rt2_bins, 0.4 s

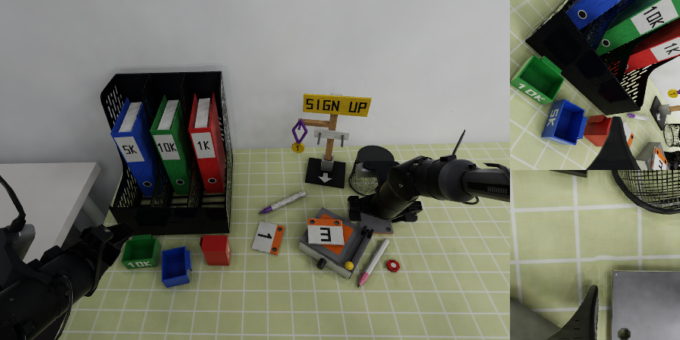R 389 -223 13, 28 -2 -96, -5 -100 1, 86. L 228 251 209, 82 -18 -55, 33 -63 71, 46. Camera 23 24 591, 67 4 -74, 0 -100 -5

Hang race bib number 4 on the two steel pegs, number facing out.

0 128 128 128 128 128 128 34 128 128 128 128 128 128 138
